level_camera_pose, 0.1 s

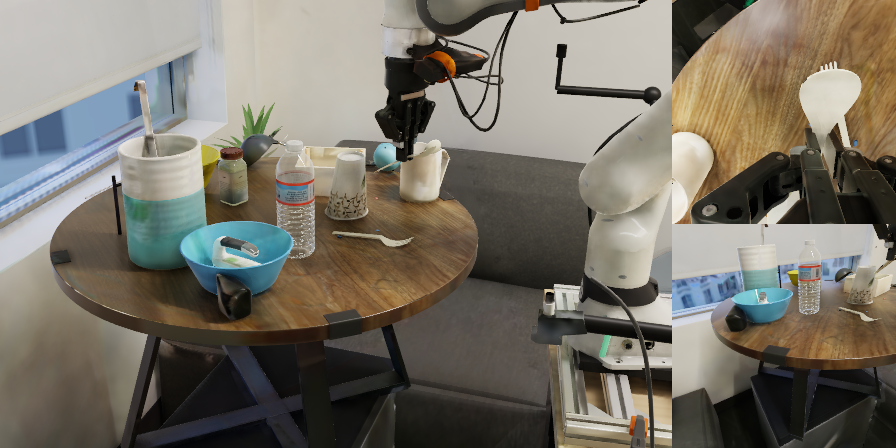R 119 435 1320, 2 100 -1, -70 0 -71, 13. Camera 590, 0 39 92, 100 0 0
R530609580502600499430500429013

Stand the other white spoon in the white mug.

R532599591522596482432501427000
